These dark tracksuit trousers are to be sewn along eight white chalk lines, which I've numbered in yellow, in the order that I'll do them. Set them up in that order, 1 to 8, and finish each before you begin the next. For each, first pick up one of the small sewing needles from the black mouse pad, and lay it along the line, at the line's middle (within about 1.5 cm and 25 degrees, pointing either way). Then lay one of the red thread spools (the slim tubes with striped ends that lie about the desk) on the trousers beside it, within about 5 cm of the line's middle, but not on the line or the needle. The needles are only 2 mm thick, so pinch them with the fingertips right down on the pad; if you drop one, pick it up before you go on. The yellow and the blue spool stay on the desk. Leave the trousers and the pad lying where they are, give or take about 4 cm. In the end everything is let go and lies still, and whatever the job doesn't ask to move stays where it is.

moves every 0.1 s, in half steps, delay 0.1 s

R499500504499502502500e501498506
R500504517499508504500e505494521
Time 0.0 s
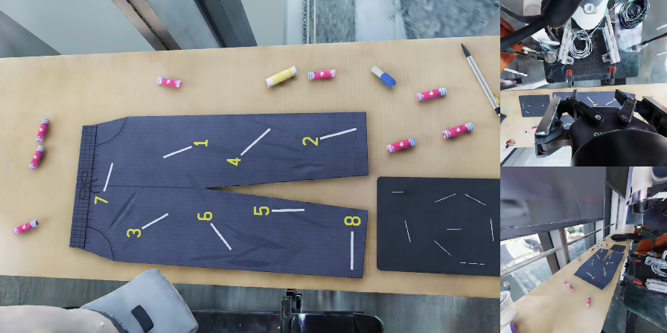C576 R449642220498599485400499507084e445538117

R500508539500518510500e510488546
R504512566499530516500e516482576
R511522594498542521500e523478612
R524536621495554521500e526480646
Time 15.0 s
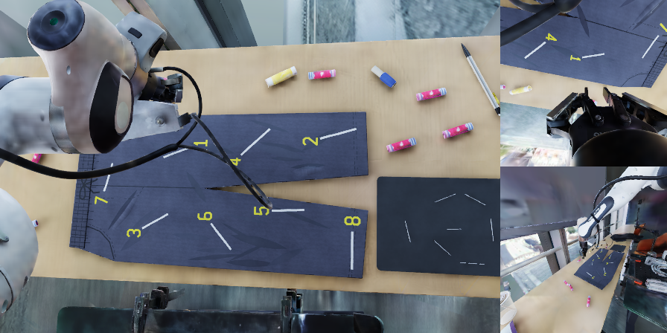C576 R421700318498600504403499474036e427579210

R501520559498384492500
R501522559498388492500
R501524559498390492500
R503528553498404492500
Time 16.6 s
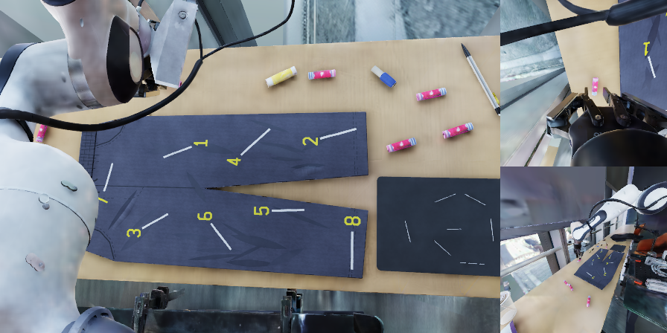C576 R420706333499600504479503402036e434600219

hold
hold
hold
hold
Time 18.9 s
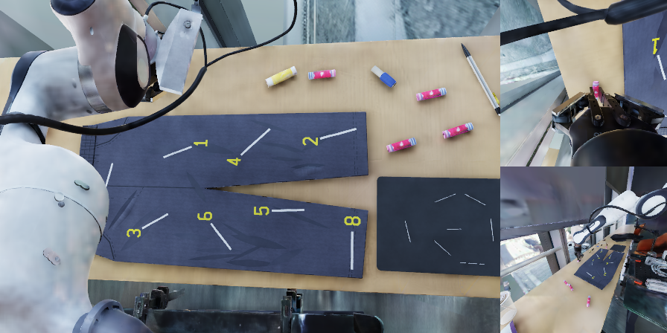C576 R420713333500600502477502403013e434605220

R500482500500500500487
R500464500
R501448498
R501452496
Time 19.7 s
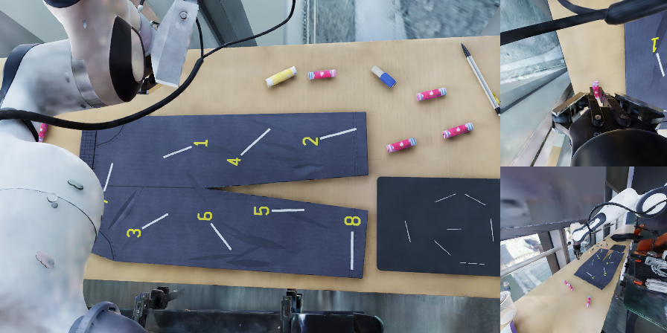C576 R419708336499600505477505403013e434604220

R503486478494500498490
R503486478
R501488481
R500490486
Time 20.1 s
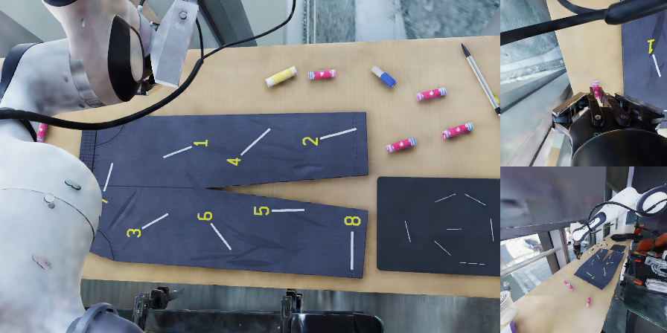C576 R420707334500600504477504403013e434602219

R501496491
R501500496
hold
R498504503
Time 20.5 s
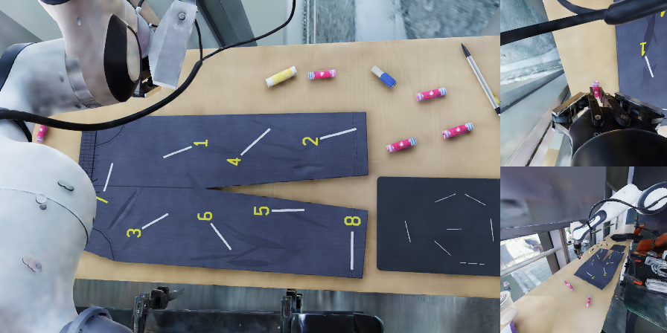C576 R420706333500600502477502403013e434600219

R497504505
R498502506
R498502506
R498502506
R498502506
R498502506
R498502506
R499492497502496501490
R502482487502494501490
R509474455502480501490
R515468421500468500490
R522468372497454501490
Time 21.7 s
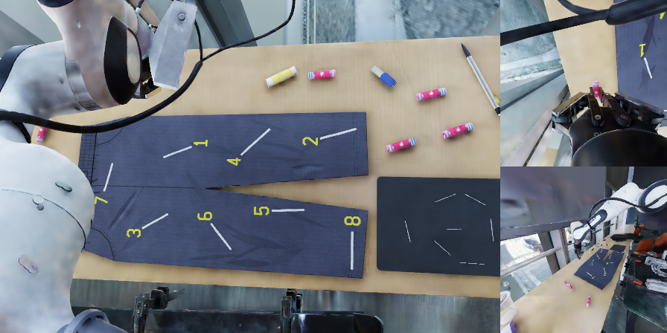C576 R420705331500600503480503402013e434596218

R528470335496442499490
R529482312494436498490
R532500287491434499490
R529526292489442498490
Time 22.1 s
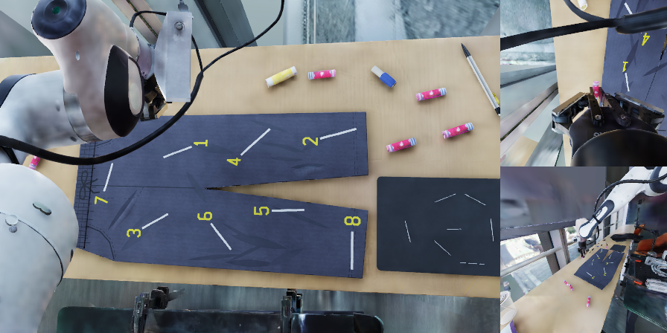C576 R424700319500600505504505400013e436580212

R525540314491450499490
R517534366496462499490
R509524412499470502490
R502514451502478501490
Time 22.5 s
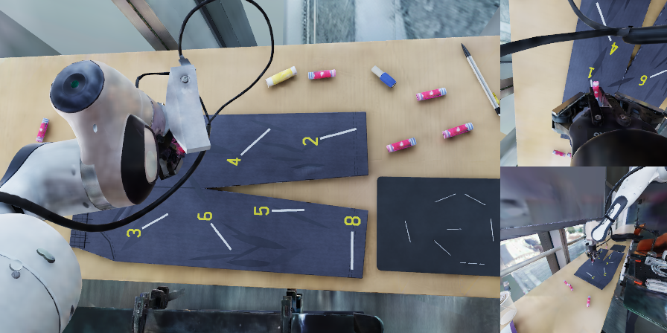C576 R428707295501600498525498403013e438568205

R501510474503484502490
R498502489503488502490
R498496496503490502490
R497492501504490501490
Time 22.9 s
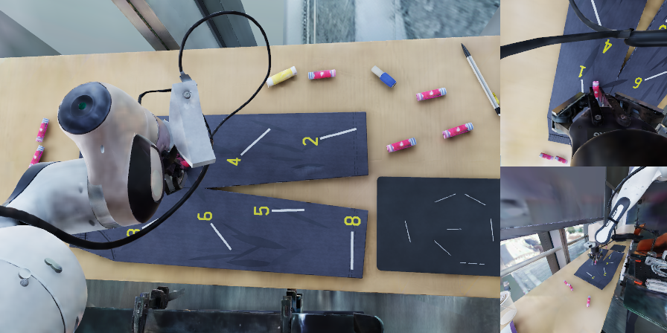C576 R428710290501600498529498404013e439567205

R497492501504490501490
R497492501504490501490
R498492499503492502490
R501492498
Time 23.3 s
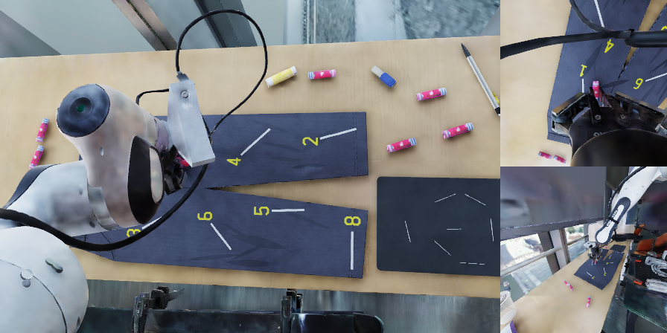C576 R428710290501600499532499405013e439567204

R501494498
hold
hold
hold
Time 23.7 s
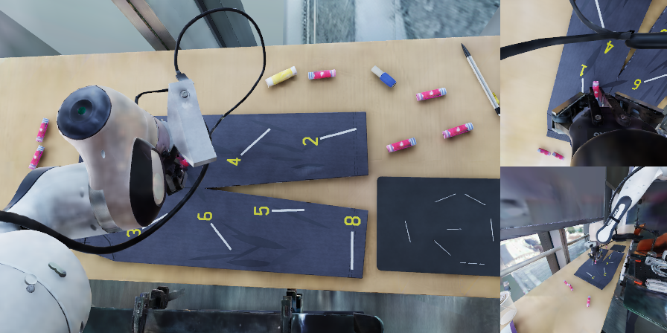C576 R428709290500600500533500406013e441566204

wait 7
R501508503500504500490
R501514503
R501516503
R501520503
R501518503500504500514
R501514503500504500514
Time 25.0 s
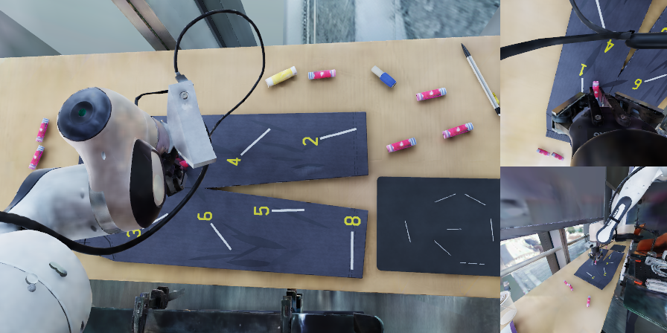C576 R428710290500600500533500406013e441566204

R499496504500504500514
R499482504500504500508
R509468504500510500500
R518456502500516500500
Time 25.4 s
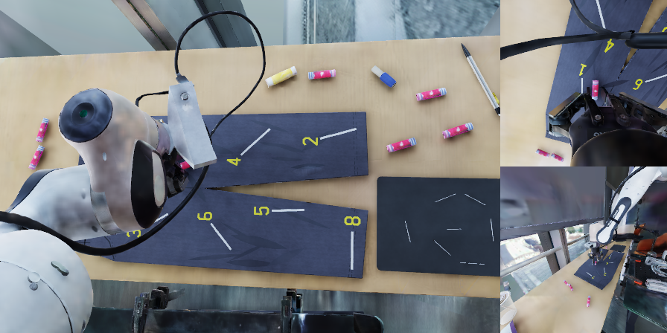C576 R428710290500600500533500406027e441566204

R548448494498540499500
R575446483497560501500
R607450471494584501493
R627454463494598501493
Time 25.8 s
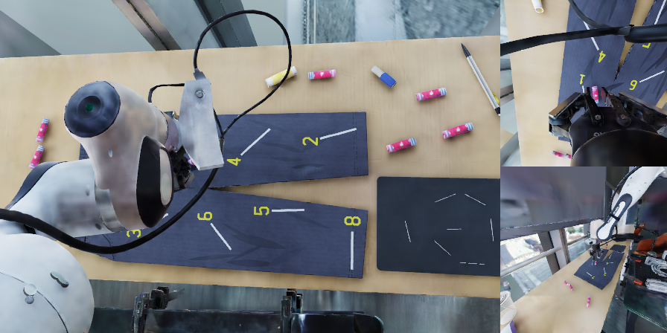C576 R435705292501600502514502401027e442563202

R636462460495608504494
R638468458495612504500
R633476458495612504500
R629480460495614504500
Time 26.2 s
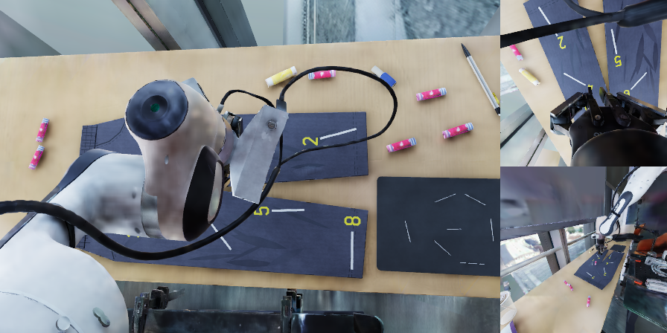C576 R458700289502600502462502408020e446560199

R626484465497614505500
R625486467497614505500
R625488469498614506500
R626492472498614506500
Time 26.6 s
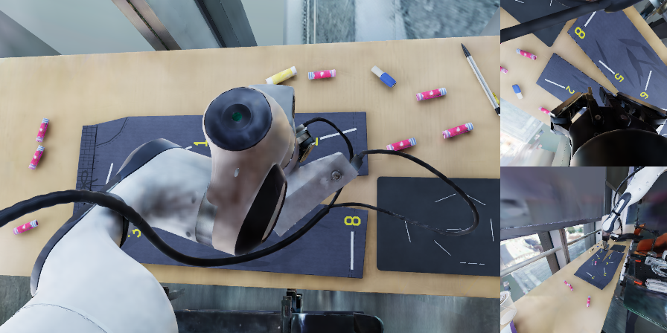C576 R483699284502600502414503450020e450559198

R625498477498614506500
R627504480497612505500
R629510489497612505500
R632516495497612505500
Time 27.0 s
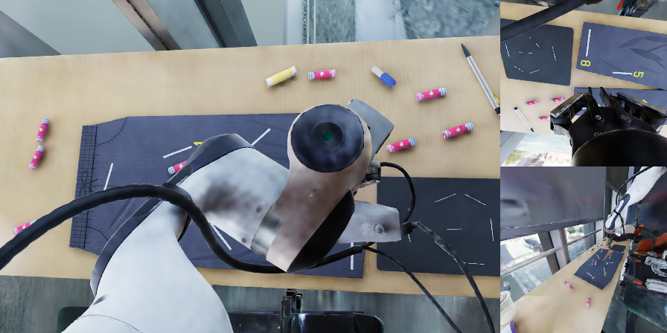C576 R502698278502600502400502498020e454560198

R634520499498612506500
R635524500498612506500
R631528503498610506500
R628532505497606505500
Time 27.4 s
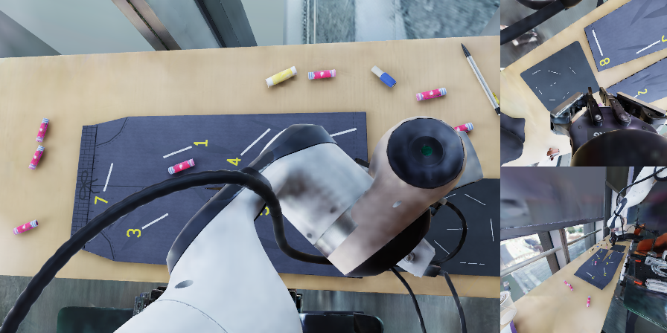C576 R524699274502600501416501554020e459565202

R610536510498594503500
R595540514498582503500
R565544518498558503500
R541544521498540506500
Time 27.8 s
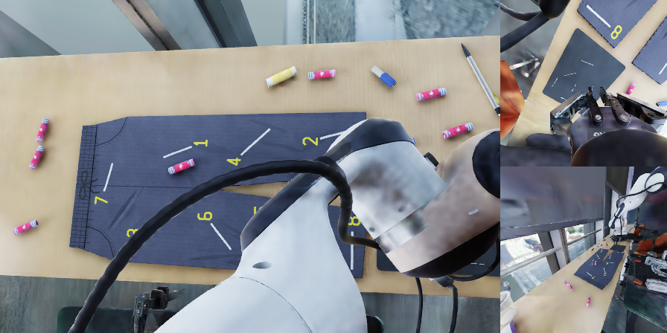C576 R542703272502600501450501586020e465573206

R516532523498524506500
R501520523498512506500
R494510523498506506500
R490502522498504506500
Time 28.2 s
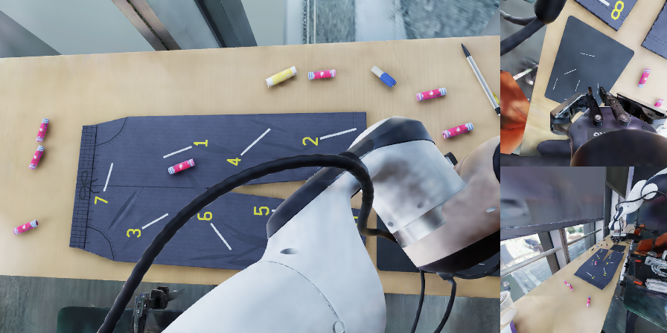C576 R547708272503600500461501592020e468578209

R489500519500502507500
R489502517500502507500
R494502513
R497504508
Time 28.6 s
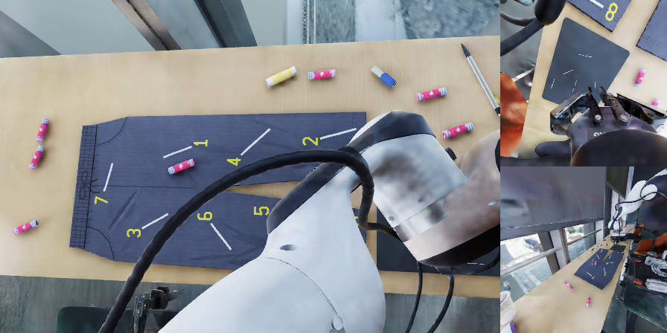C576 R546707274501600500462500593020e468579209

R501504503
hold
hold
hold
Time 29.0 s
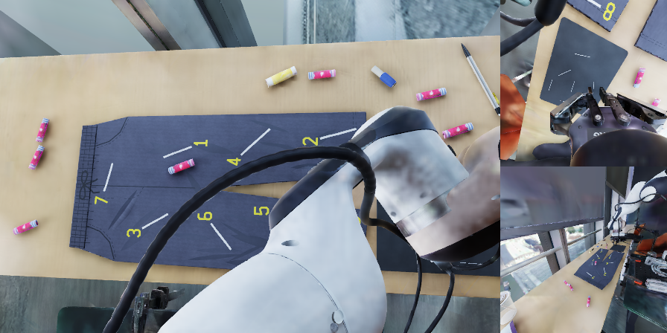C576 R546708274500600500462500593020e468580210

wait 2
R500510500
R502520501
R502530501
R503536502
R502532504
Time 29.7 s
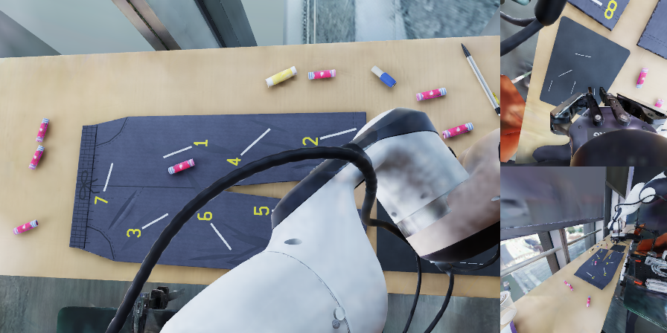C576 R546710274499600499463500593020e468581210

R503526507
R504518508
R504514508
R503514507
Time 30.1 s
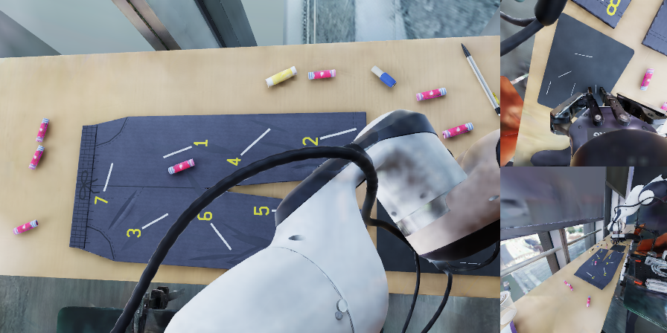C576 R546713274499600499463501593020e469583211

R501514506
R501514506
R501514506
R501514506502498497480
R501514503502498497480
R500514500501498498482
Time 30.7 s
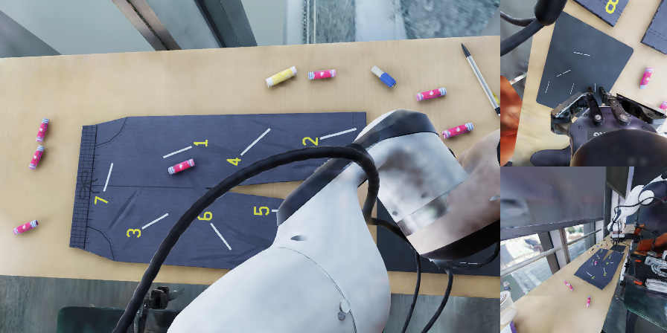C576 R546713274499600500463500593014e469584211

R496516499500496500491
R494502498
R494488498
R494468498
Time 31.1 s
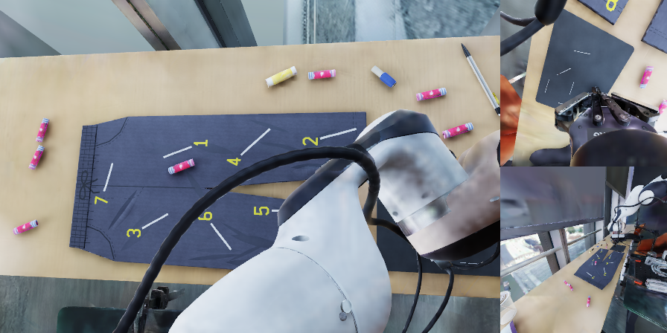C576 R547713275500600500463500593001e469584211

R494450498
R494450498
R493452495
R494458491
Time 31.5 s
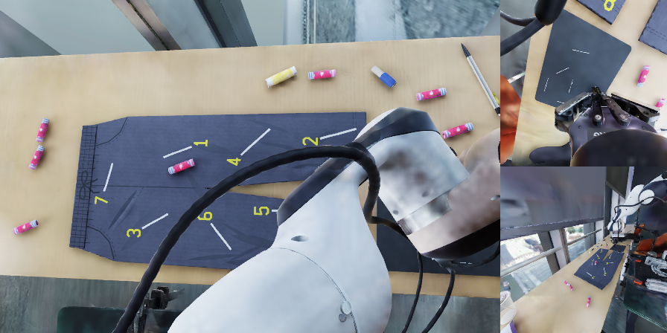C576 R547711276500600501463499593001e469583211

R492464487
R491470484
R491480484
R492490487
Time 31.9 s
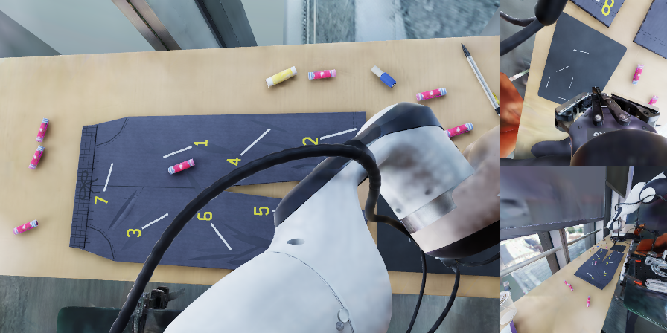C576 R547707276500600501462499592001e469581210

R492500490
R497504493
R499504497
R503502502
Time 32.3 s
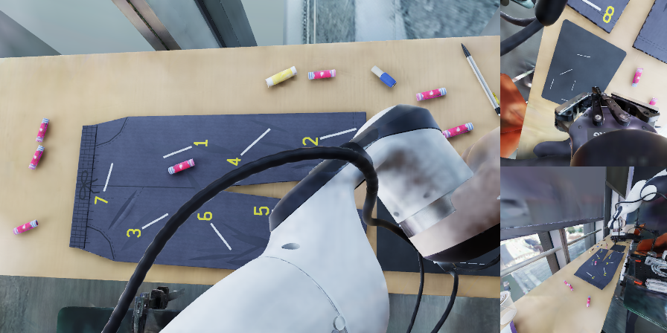C576 R546706274499600500462500592001e468579209

R505500503
R504500505
R504500505
R504500505
R504500505
R504500505
R504500505
R495490511501502498500
R486480517
R452472535501506498500
R422468551500510500500
